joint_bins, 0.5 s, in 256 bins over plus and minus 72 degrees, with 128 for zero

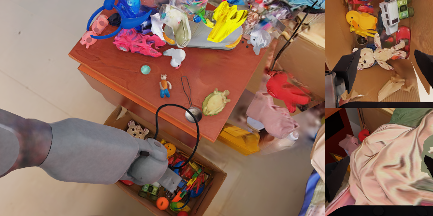R joints -69 -6 55 66 56 -33 -65, 542 -575 719, 71 38 -59, 48 -87 2, 92. L joints 125 88 -67 -97 -76 34 23, 406 17 328, 3 4 -100, -97 25 -2, 70. Camera 366 -47 1254, 24 11 -96, 40 -92 0

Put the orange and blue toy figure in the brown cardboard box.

128 128 128 128 128 128 128 255 97 122 119 122 165 104 171 176
